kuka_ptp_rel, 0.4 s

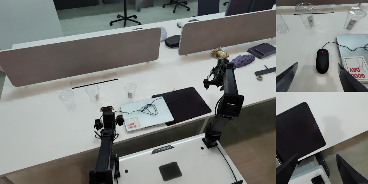R joints -31 74 78 -74 -2 -4, 243 -431 197, 28 -13 -95, -43 -91 0, 86. L joints -15 39 24 -18 -8 -5, 267 256 127, 82 -8 -57, -9 -100 1, 87. Camera -462 312 1072, 67 -22 -71, -31 -95 0

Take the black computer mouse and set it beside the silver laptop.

R: PTP_REL {A1 -0.10, A2 -0.24, A3 -0.29, A4 0.40, A5 -0.30, A6 0.03}
R: GRIP(87.8)
L: PTP_REL {A1 0.28, A2 -1.40, A3 1.69, A4 -2.05, A5 0.01, A6 0.21}
L: GRIP(87.4)
